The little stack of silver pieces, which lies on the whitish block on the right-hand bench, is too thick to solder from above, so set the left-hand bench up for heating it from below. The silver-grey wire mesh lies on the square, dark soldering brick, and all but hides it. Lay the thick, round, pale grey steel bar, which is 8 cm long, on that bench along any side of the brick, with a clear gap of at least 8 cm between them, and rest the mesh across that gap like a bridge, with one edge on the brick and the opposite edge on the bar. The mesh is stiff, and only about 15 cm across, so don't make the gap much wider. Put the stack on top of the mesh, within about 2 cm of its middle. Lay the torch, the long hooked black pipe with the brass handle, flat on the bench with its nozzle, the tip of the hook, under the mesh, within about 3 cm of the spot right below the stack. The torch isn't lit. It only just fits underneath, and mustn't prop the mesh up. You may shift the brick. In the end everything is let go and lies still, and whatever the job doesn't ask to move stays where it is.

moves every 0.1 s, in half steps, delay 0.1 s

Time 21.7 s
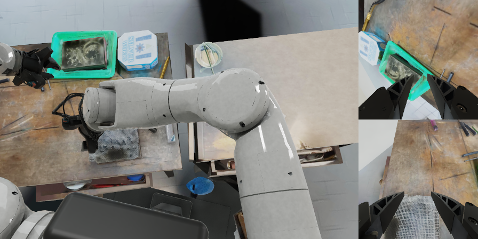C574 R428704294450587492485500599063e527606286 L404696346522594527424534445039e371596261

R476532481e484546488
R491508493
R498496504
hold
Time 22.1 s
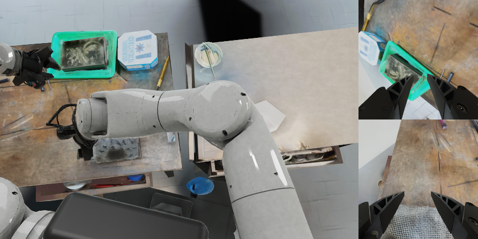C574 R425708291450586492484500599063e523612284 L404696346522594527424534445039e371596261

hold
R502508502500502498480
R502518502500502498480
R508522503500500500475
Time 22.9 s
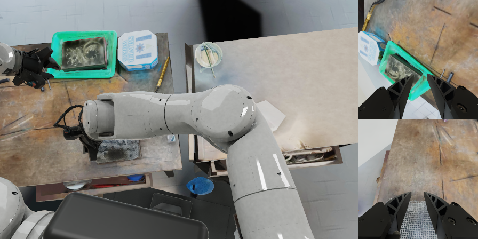C574 R430712292451587492484501599030e528615284 L404696346522594527424534445039e371596261

R540500511
R546500513
R550502512
R552502514e549500502
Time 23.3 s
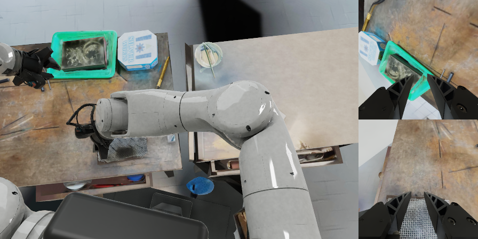C574 R439712293451587492484501599030e536614285 L404696346522594527424534445039e371596261

R552502512e550500500
R549500508
R549498508
R552500510
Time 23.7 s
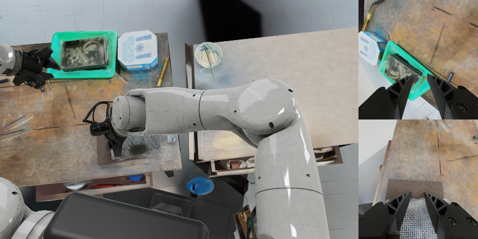C574 R448712295451587492485500599030e544613285 L404696346522594527424534445039e371596261

R552500510
R533500506
R513500505
hold
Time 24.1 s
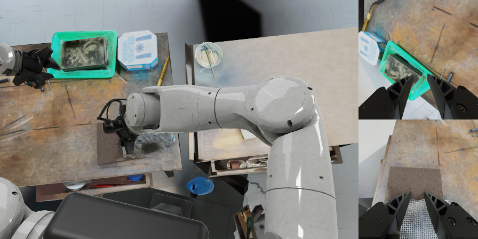C574 R455712296451587492485500599030e549612285 L404696346522594527424534445039e371596261

hold
hold
R513500505
R523500505
R529502507
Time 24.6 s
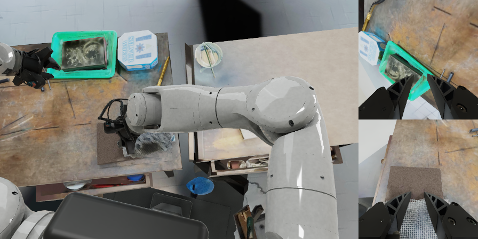C574 R457712297451587492485500599030e551611285 L404696346522594527424534445039e371596261

R529502505
R519500504
R506500501
hold
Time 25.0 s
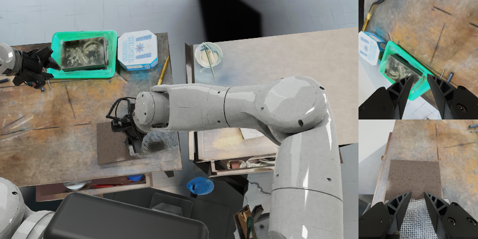C574 R460712297451587492485500599030e553610285 L404696346522594527424534445039e371596261

hold
R498490500
R496482498
R494466501
R496456500
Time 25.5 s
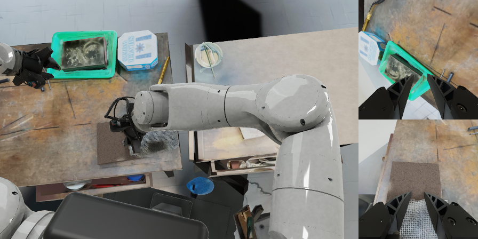C574 R459709297451587492484500599030e554608285 L404696346522594527424534445039e371596261

R506450503
R517452504
R568468512501502490500
R613484517502504484500
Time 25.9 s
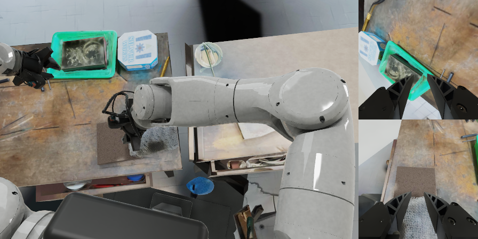C574 R465700297453588492484501599030e560601284 L404696346522594527424534445039e371596261

R636496524504506479508
R638500522502506480508
R638500522502506482508
R638502522502506480500
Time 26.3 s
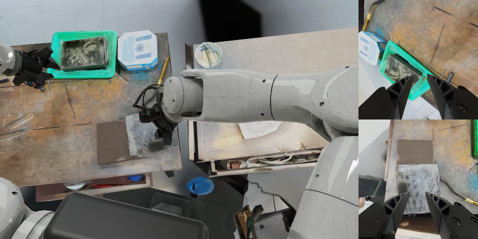C574 R493700302466594495488501599039e572592280 L404696346522594527424534445039e371596261

R637500520502506480506
R637500520502506482505e552470464
R637500520502506482506
R635500520502506482500
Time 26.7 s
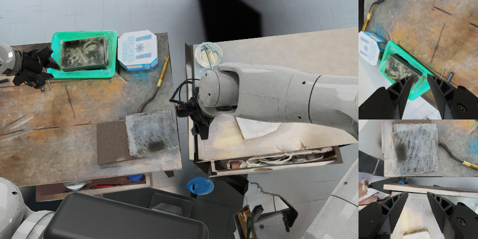C574 R521700306480598497491501600046e582585273 L404696346522594527424534445039e371596261

R636498522504506479506
R640500522504508479505
R631504521502506482506
R627508521502506484500
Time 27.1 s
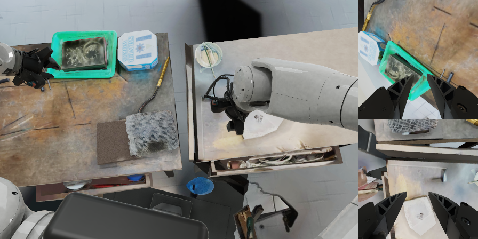C574 R549700310493600499494500600054e587581268 L404696346522594527424534445039e371596261

R605522518501504488500
R586536512501504492500
R565550506e510536497
R553558506
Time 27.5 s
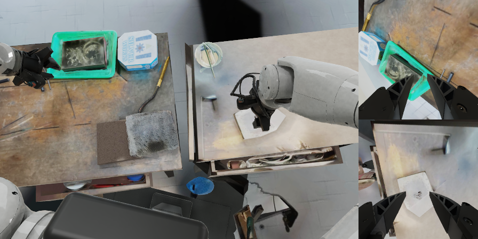C574 R567707313500600500496500600055e590583266 L404696346522594527424534445039e371596261

R527536503
R510510501
hold
hold
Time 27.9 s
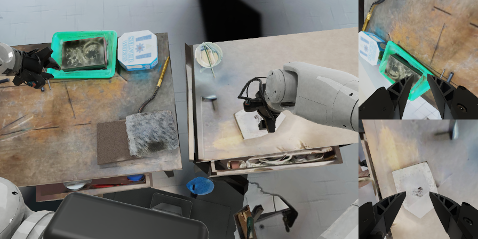C574 R570711313500600500496500600055e590587266 L404696346522594527424534445039e371596261

R502516502500494500493
R504534503500490500492
R504538500500494500495
R502530498
R502516498
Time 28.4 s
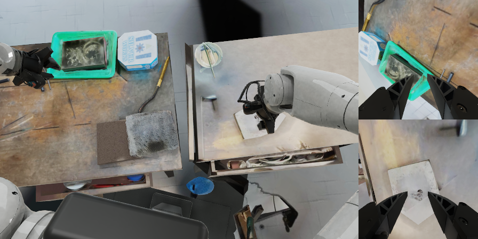C574 R571717313499600501492499600048e589590267 L404696346522594527424534445039e371596261

R500506500
hold
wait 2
R498504500
R500508500
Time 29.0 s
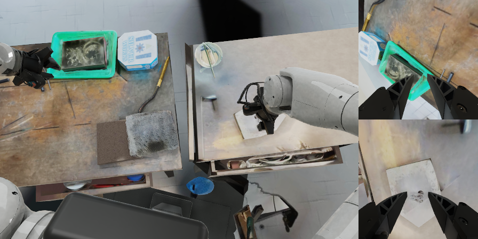C574 R571718313500600500492500600048e589591268 L404696346522594527424534445039e371596261

R500508500
R500508500
R500500500
hold
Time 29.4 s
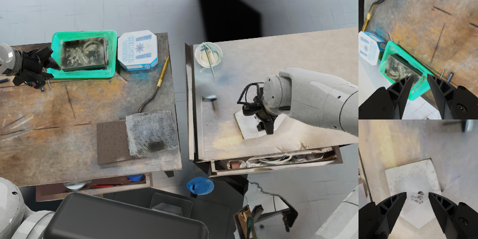C574 R571719313500600500492500600048e589592268 L404696346522594527424534445039e371596261

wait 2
R500498500500500500460
R500498500500500500460
R500498498500500500467
R500498498500500500472
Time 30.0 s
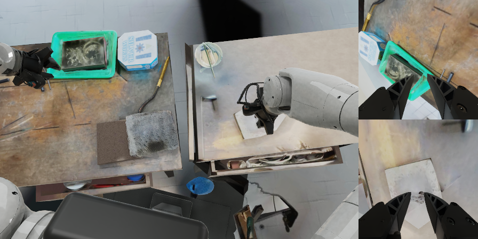C574 R571719313499600500492500600028e589592268 L404696346522594527424534445039e371596261

R502500500500500500472
R502500500500500500472
R502498500
R502478500
R502456500
R494426501
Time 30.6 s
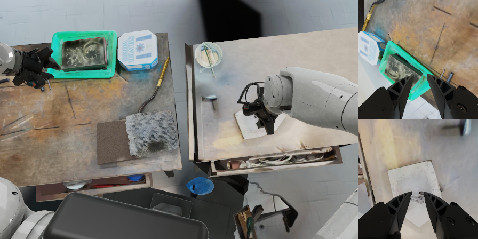C574 R571715313499600500491500600028e589588267 L404696346522594527424534445039e371596261

R483408496500498498490
R435434492500490500490
R391466485500486500490
R365488480500482500490
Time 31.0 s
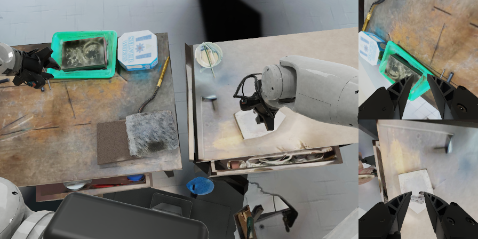C574 R559702311501600500487500599028e588581267 L404696346522594527424534445039e371596261

R361494484500480502490
R360500478498478502490
R362500478500480500490
R362500478500480500490e435524544
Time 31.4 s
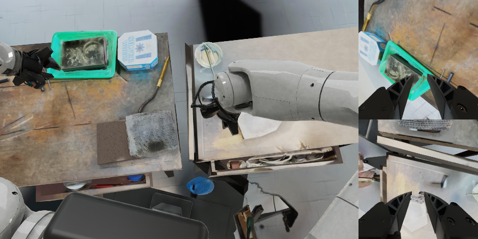C574 R532701308501600501473499596028e576582276 L404696346522594527424534445039e371596261

R362500478498480502490e429528543
R362500478498480502490
R363500480500480500490
R365500480500482500490
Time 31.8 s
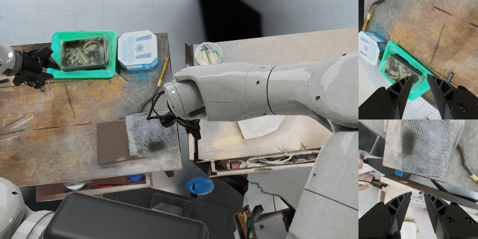C574 R504701305500600501460500592028e560587284 L404696346522594527424534445039e371596261

R369502481498482500490
R402522486498486500490
R434542490500492500490
R471530495
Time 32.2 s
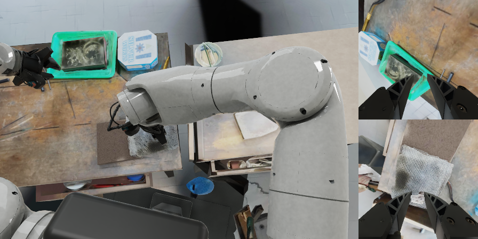C574 R483705302500600500451500587028e545591287 L404696346522594527424534445039e371596261

R492508497
hold
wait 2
R500514502
R500528502
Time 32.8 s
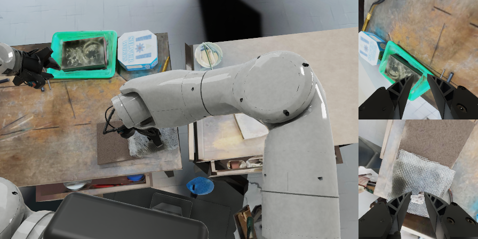C574 R482707302500600500451500587028e541594288 L404696346522594527424534445039e371596261

R500522498500500500517
R500508498500500500517
R500502500500500500514
hold
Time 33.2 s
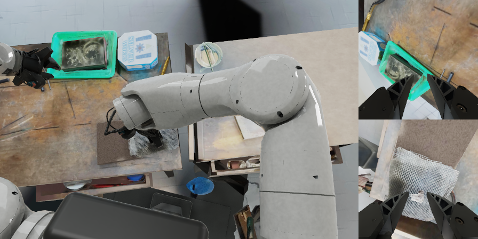C574 R482710301500600500451500587044e541596288 L404696346522594527424534445039e371596261

hold
hold
R500480500
R500460500
R516436500498500502500
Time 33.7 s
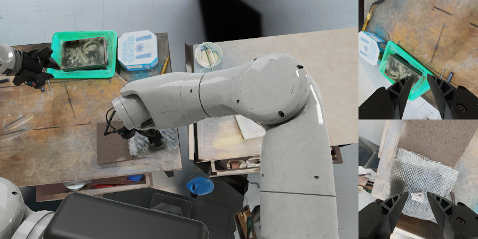C574 R482707301500600500451500587044e544593287 L404696346522594527424534445039e371596261

R534424498497500504500
R568442494495500511500
R593466489494500515500
R611480489491502513500
